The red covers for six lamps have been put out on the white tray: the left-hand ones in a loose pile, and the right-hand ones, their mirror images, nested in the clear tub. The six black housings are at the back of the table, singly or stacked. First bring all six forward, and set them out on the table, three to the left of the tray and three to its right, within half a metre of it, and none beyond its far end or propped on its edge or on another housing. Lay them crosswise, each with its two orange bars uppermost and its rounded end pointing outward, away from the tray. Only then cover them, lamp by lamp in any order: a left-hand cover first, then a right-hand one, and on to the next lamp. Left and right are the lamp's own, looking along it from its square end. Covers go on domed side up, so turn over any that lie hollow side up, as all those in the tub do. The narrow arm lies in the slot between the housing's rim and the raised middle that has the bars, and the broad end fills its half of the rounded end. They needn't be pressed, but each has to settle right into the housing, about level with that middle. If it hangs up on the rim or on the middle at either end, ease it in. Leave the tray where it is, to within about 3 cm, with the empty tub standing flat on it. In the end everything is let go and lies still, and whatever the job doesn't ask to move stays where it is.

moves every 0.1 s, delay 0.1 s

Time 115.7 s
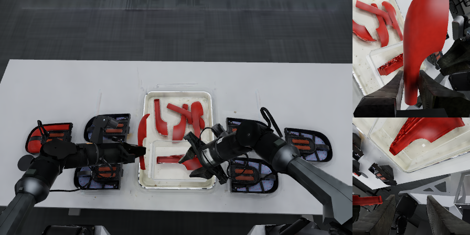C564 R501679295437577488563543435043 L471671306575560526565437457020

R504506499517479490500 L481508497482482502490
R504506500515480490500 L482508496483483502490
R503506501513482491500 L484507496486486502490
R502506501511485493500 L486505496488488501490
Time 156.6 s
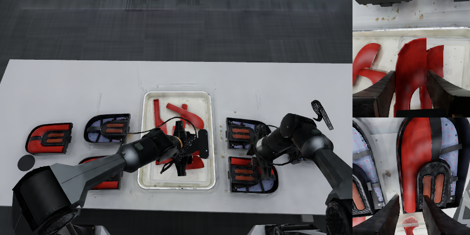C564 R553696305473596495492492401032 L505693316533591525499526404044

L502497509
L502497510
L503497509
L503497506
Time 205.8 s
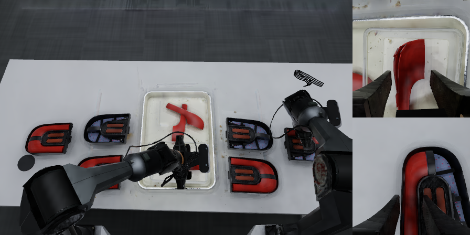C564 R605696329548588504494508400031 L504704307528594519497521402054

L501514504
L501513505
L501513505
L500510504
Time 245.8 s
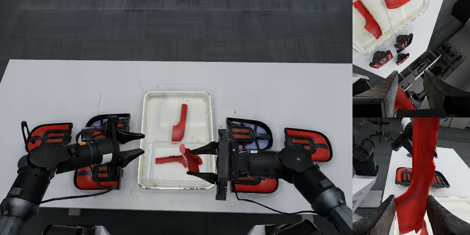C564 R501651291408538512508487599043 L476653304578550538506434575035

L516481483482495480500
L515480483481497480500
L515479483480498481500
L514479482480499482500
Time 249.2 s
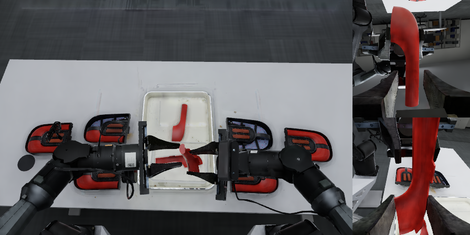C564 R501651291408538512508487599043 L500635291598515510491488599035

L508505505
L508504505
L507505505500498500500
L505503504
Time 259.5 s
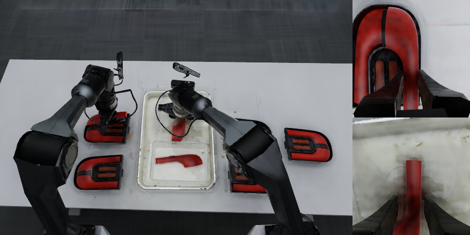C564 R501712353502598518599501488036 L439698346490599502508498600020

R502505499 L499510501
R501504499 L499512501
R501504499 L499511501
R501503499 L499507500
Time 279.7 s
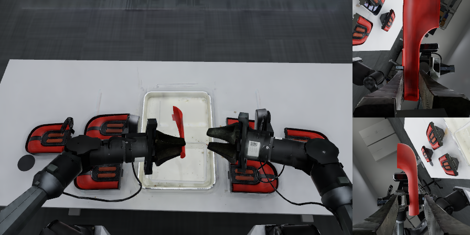C564 R513643305408527528511586450035 L501644298597521514513411545021

R489503504495498503500 L502497500494501497490
R490502505496499502500 L502498501494501497490
R490502505497499502500 L502498501494501497490
R490502505496499502500 L502498501494501497490
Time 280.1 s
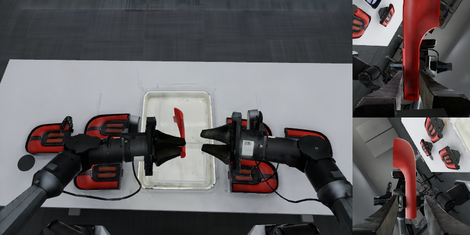C564 R509644304406526523510584447035 L502642298597519513510414550021

R492502506497499502500 L502499501495501498490
R495502506 L502500501497500498490
R497502505 L502501502
R498503504 L502502502
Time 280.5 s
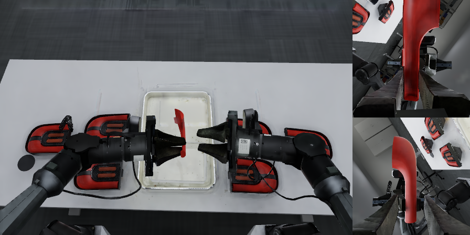C564 R507644304405525521510583445035 L502641298598517512509415553021

R498503504 L501503502
R499502504 L501503502
R499501502 L501503501
L501503500
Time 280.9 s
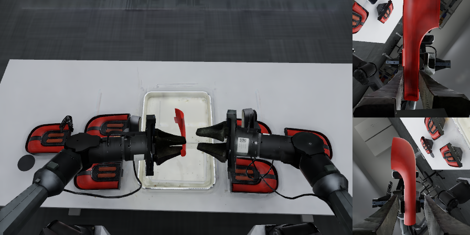C564 R507644305405525521509582444035 L502641298598517512508416553021

L500502500
hold
hold
hold
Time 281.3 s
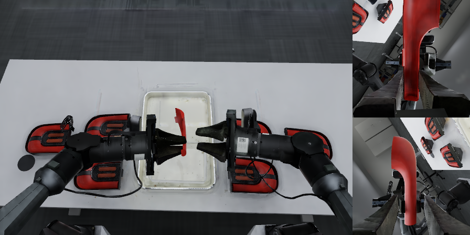C564 R506644305405525521509583444035 L502641298598517512508416553021

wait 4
R493502502
R487504504500500501500
R485504505500500502500
R490503504
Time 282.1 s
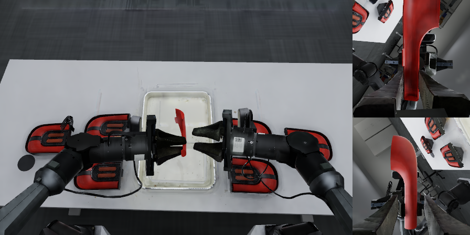C564 R504645306405524521509583444035 L502642298598517512508416553021

R492502503
R493503502500499501500
R492503502
R492503503
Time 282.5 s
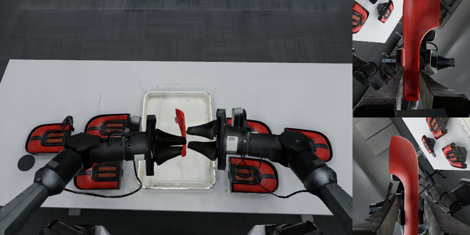C564 R501646307405523520508583444035 L502642298598517512508416553021

R492502503
R492502503500500501500
R495501501
R498500500
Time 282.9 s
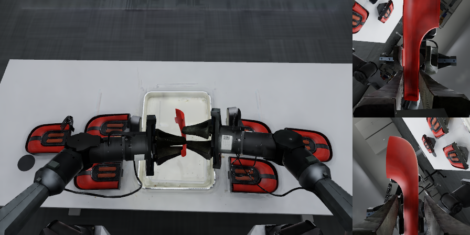C564 R498647307405523520508582444035 L502642298598517512508416553021

hold
hold
hold
R500500500500500500464
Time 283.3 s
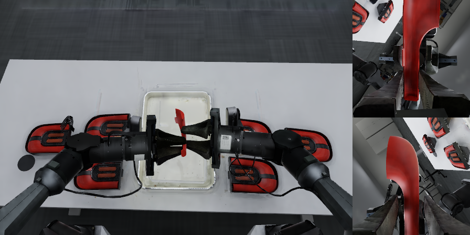C564 R498647308405522520508583444035 L502642298598517512508416553021

R500500500500500500464
R500500500500500500480
R500500500500500500481
R500500500500500500481
R500500500500500500481
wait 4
L500500500500500501524
L500500500500500501524
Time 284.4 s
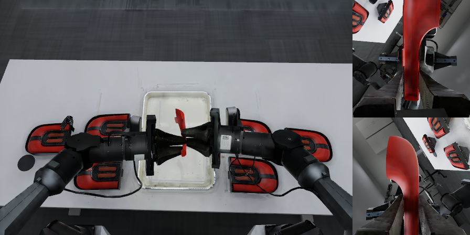C564 R498647308405522520508583444020 L502642298598517512508416553023

L500500500500500500518
hold
hold
hold
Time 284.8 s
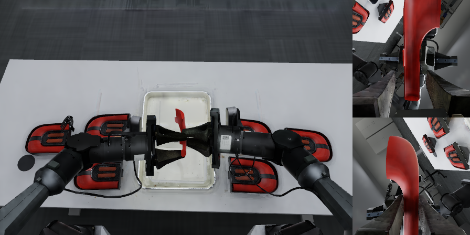C564 R498647308405522520508583444020 L502642298598517512508416553043

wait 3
R514499497498501499490 L485500501502498501500
R528499495497502498490 L470500501503497503500
R526499493497502498490 L472500499503498503500
R520508492493504495490 L477506501507495506500
R516516495489508492490 L480512505511492509500
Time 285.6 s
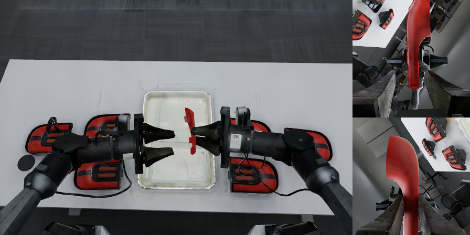C564 R504647308406524523507581442020 L495642300597519516508415552043

R517522498486512489490 L477517511515489513500
R519525502485514487490 L475519517516488516500
R521526504485514486490 L473520518516488518500
R521526504484514486490 L471520518516489520500
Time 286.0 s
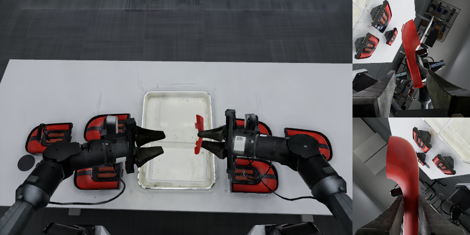C564 R509653308412538529507570429020 L488647303592528529515410541043

R522524505485513485490 L469520517515490521500
R523522506487513485490 L468519516514491522500
R525521507488512484490 L466519516513492523500
R526521507488512484490 L465519515512493523500
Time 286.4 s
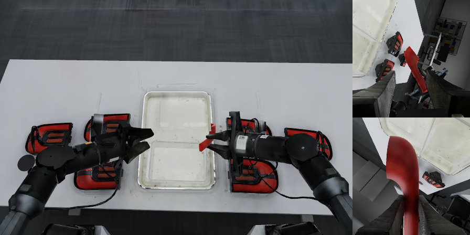C564 R517662309425557532507555417020 L479654308580543542532410530043

R527521509488511483490 L464518515511495524500
R528523510487511482490 L463517515511495524500
R530525510487511481490 L462515515510497525500
R530525509487510481490 L461513515509497525500
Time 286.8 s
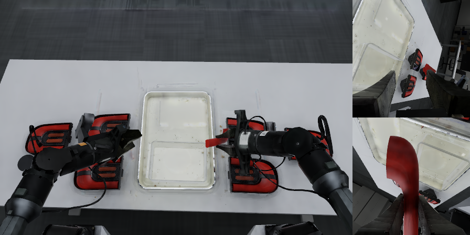C564 R525669312441574531505541409020 L468662311566558548553419524043

R531525508487509480490 L460511514508499525500
R531524508487508480490 L460511514507499525500
R533524508487507479490 L459511513505501525500
R534524508487507479490 L459513513504501525500
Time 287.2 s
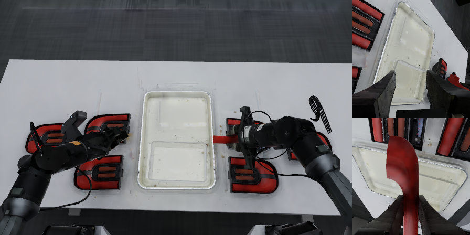C564 R535677315461589524502527404020 L455668313549571551574435518043

R534524509488506478490 L459513512502503525500
R535524509488506478490 L459514511501504525500
R535523509489505478490 L458513510500505525500
R536523509489504477490 L459513508498507525500
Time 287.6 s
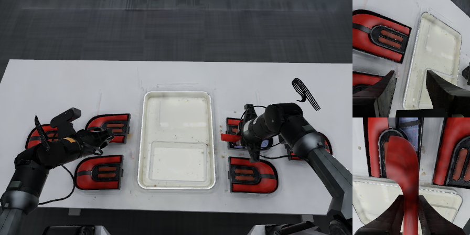C564 R545684318483598514501514401020 L442673316531581549589457515043

R531526507491502481490 L463511507498507523500
R525526504493501485490 L469509505497507519500
R519524502495500489490 L474507504498506515500
R514519502497500491490 L480504504498504511500
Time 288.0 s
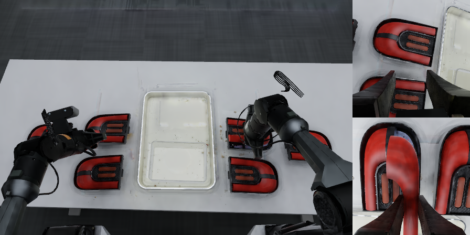C564 R554693320502600503500503400020 L431678316514589544597479510043

R509511501499500494490 L483503504499504510500
R506506500500500496490 L484502504499504509500
R505503499 L485502504499504508500
R505503498 L487502504499503507500
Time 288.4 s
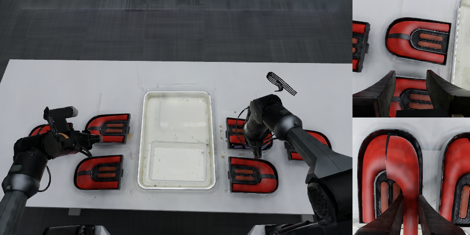C564 R555696321506600502500502400020 L425680316508591540599489506043

R505503498 L488501504499503507500
R505503498 L489501504499503507500
R504503498 L488501504499503506500
R503502499 L490500503500502505500
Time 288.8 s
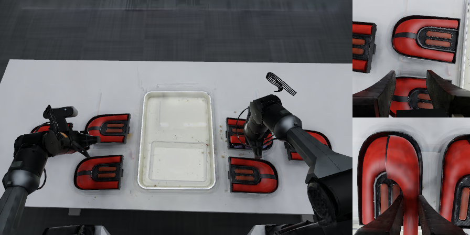C564 R556696321508600502500502400020 L422681316503593537600495503043

L493499503500501504500
L496498504
L497498504
L498497504
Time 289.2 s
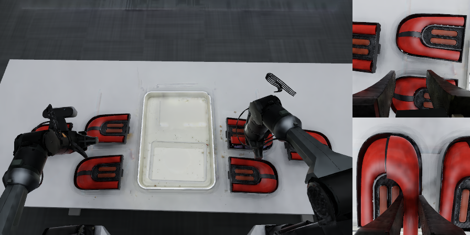C564 R557696321509600502500502400020 L420682316501593536600498502043

L498497504
L499498503
L499499502
hold
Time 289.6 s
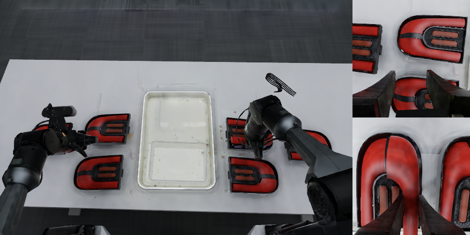C564 R557696321509600502500502400019 L420681317500593536600499502043

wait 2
R501502499499499500490
R502505498498497499490
R502508498498497499490
R501510499
R500510500
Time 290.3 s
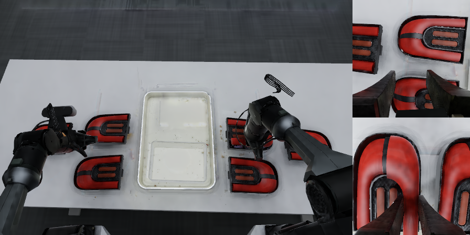C564 R557698320509600500501500400019 L420681317500593536600499502043

R500509501
R500508501
R500508500
R500507500
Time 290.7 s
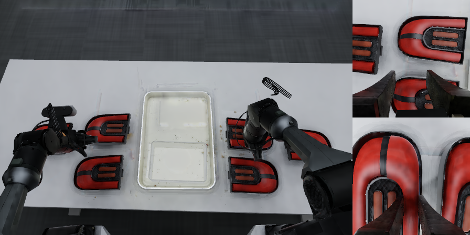C564 R557701320509600500502500400019 L420681317500593537600499502043

R500504500
hold
hold
hold
